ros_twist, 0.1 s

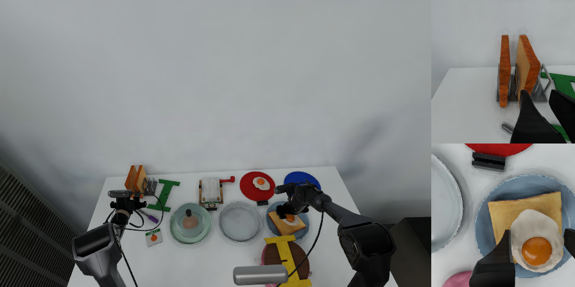R 353 -246 68, 17 3 -98, 22 -98 1, 69. L 466 409 98, 93 -4 -37, -5 -100 -1, 31. Camera -101 59 959, 70 -2 -71, -5 -100 -2

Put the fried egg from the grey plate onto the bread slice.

right_twist: {linear: {x: 0.000, y: 0.000, z: 0.000}, angular: {x: 0.00, y: 0.00, z: 0.00}}
right_gripper: {position: 0.064}
left_twist: {linear: {x: 0.000, y: 0.000, z: 0.000}, angular: {x: 0.00, y: 0.00, z: 0.00}}
left_gripper: {position: 0.029}
